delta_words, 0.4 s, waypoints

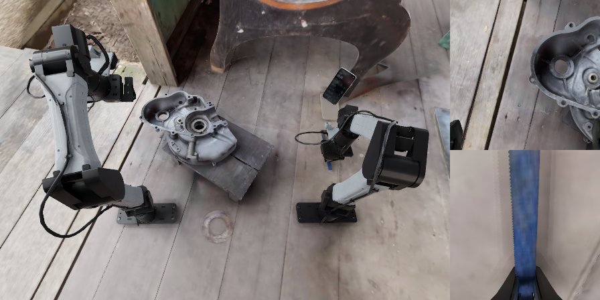R 401 835 408, 1 100 -1, 100 -1 -2, 12. L -319 538 468, 1 89 46, 100 -2 2, 98. Camera 850, 0 88 47, 100 0 0

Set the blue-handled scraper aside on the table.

R left 2 down 3 away 1 ccw 1 tipleft 1 close 5
